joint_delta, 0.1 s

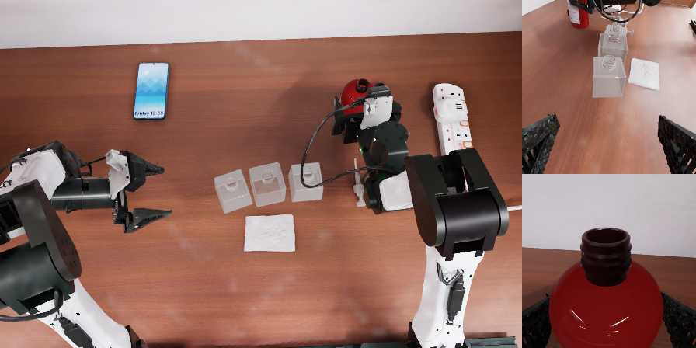R joints 6 126 48 68 0 0, 521 -192 91, 98 11 -16, 11 -99 0, 87. L joints 21 115 69 -69 62 113, 317 216 109, 15 -89 -42, -98 -20 7, 86. Camera 12 24 899, 39 0 -92, -3 -100 -1

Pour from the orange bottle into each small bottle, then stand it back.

R500521517488500501501 L504482509499509507501
